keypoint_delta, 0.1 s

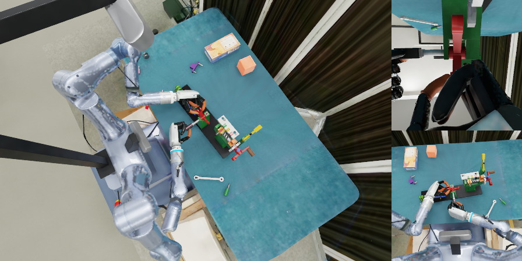R -36 929 239, 48 80 36, -60 1 80, 17, tips -34 96 110, -58 112 138, -43 77 79, -57 76 66, -73 78 56. L 21 891 309, 60 15 -79, 80 1 60, 20, tips 12 96 116, 35 120 140, 30 83 80, 44 81 69, 59 84 56. Camera 1051, 0 97 24, 100 0 0

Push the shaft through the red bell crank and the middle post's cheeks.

R500500500490500514510500486i500499500 L497511504485482486516482510t500500501i500499500
